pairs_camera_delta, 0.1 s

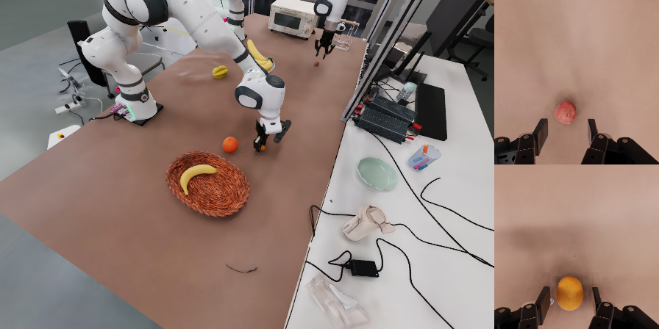R 66 -88 984, -6 58 81, -50 69 -53, 52. L 521 -771 1448, -6 58 81, 78 54 -32, 50. Camera 768, 6 -58 -81

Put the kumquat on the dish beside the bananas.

R: position x=+1 y=+5 z=+7 rotation rx=+0.1 ry=+0.0 rz=-0.3 grip=-3 | L: position x=+0 y=+0 z=+0 rotation rx=+0.0 ry=+0.1 rz=+0.0
